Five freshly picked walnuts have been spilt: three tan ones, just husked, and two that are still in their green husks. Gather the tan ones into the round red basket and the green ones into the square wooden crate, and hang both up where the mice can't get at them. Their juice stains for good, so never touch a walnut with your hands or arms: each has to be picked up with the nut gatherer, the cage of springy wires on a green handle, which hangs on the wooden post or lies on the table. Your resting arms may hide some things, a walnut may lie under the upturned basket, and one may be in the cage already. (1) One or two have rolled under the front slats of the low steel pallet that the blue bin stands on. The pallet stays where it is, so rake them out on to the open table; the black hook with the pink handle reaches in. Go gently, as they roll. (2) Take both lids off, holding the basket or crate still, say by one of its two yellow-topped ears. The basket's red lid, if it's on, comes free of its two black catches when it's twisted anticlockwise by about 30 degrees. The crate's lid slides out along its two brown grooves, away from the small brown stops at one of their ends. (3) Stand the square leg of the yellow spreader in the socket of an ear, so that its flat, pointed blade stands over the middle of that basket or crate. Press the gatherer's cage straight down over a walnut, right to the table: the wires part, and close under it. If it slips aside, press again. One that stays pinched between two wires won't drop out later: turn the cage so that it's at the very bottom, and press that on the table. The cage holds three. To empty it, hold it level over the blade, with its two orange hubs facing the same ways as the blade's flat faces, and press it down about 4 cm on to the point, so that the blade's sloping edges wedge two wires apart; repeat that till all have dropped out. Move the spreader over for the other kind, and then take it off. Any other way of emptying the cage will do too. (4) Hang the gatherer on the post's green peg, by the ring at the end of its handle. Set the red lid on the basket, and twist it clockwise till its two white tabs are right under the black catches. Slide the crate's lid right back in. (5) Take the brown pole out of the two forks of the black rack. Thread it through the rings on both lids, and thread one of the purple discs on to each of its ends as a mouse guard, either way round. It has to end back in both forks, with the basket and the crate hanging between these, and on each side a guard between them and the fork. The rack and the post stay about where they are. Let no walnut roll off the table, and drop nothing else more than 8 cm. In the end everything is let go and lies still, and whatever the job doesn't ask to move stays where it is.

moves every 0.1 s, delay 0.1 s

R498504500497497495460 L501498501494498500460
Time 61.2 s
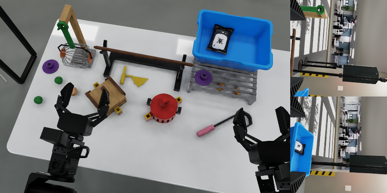C567 R577645310498496600600498502099e563645162 L461652330521488597598495479099e433647185

R496509500494494491460 L501497501488497501460
R495510499493492488460e545488495 L503490500485496501460e480495498
R494512499492491486471e551485496 L503490501483495501460e476499507
R492514498491490485487 L507487500483497501476
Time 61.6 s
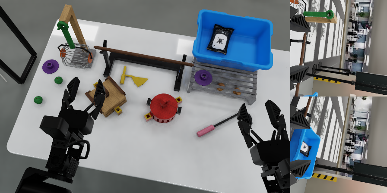C567 R575649310487508599598483514056e574643162 L461653330514512598599492487056e431647187

R493513498491490486495 L505485501484497501487
R494512499491490486500 L503485503484496501495e510522540
R494511500492491485500 L502485504484495501500e523527557
R494510500492491485500 L501483505485495502500
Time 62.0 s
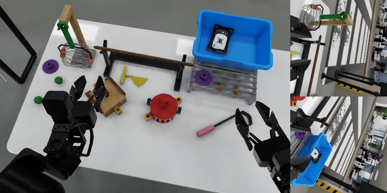C567 R572655309477524594589466530051e588638164 L463652330508540591599491495043e434653200

R492511499492490486500 L500482506485495501500
R492511500492490486500 L496483508485494503500
R493512500491490486500 L494492506482495502500e360452597
R495505500495494492500 L496489505485496503500e314408603
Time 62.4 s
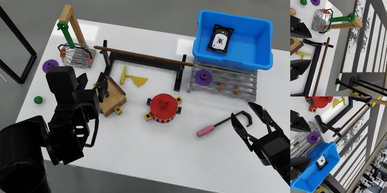C567 R570661309471542586575454548051e600633169 L467644333506550587599488500043e431653228

R495505500496494492500 L488506496474493506500e311337625
R494512499493492488500 L480523490464489508500e360311623
R493512500492490486500 L454541492458479512500e408309607
R494506500495494492500 L422550500463472516500e437343565
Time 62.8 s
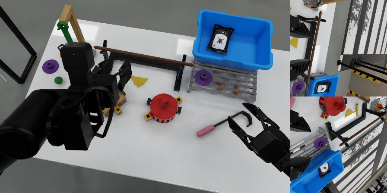C567 R568665308470554579562448559051e608630175 L488635330524557578597483482043e397629256

R497500500499498498500 L402546509471467516500e453379530
L406533513481469513500e467417508
R497506499496496494500 L438519511484475509500e489438512
R496512499493493488500 L483521507489484504500
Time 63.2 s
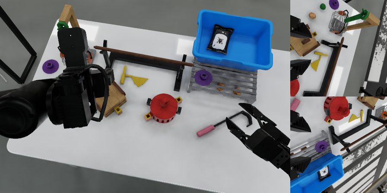C567 R567667308470558575557447563051e613627181 L465648331493580559599497516043e388599272

R494511500493491487500 L503527507494486502500
R494509500495493492500 L500527502495489503500
R495508500496495493500 L499526503499491503500
R496511499495495491500 L500532504502489502500
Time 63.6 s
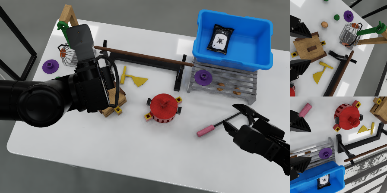C567 R566671308473569567543446572051e619623190 L466657334482583553595499533043e396590282

R495511500494494491500 L500539501501488502500
R496507500496495495500 L499525501501492502500
R497508500497496494500 L499524502502492502500e527500516
R498512499495495492500 L500530504503490502500e536504519
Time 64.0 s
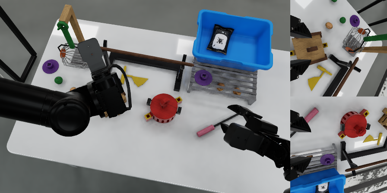C567 R564674308476575561531446578051e621622198 L467669334474581552589499546043e407592290

R495513499494494491500 L500537502503489503500
R498508500497496494500 L499526501502493502500
R495509500496495495500 L499527500501493502500
R497512500495494492500 L500532503503489502500e536516508
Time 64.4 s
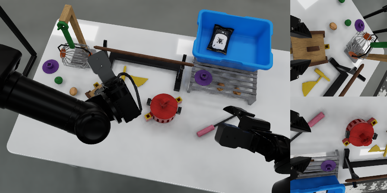C567 R563679307480582554520449584051e621622205 L468681335466579551583499556043e420596295

R496513500495494491500 L501538501503488502500e542521507
R496510499496496495500 L500524502502493502500
R495513500495495492500 L498510501501497501500
R495518500493492487500 L499502502
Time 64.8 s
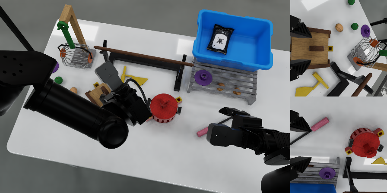C567 R563683307487587547508453588051e619623213 L468691336458577549576499565043e431601297

R491522498491490487500 L499501500e510490504
R493522499491490486500 Le512486505
R494522500491491486500 L501497501
R494522499491491486500
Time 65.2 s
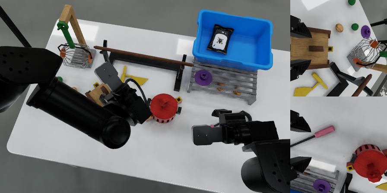C567 R560692306499594534487466593051e614626224 L468691336458577549576499566043e434598298

R495521500491490486500
R495521500491490486500 Le512487504
R496519500492491487500 Le514485504
R496517499493493489500 L502497502
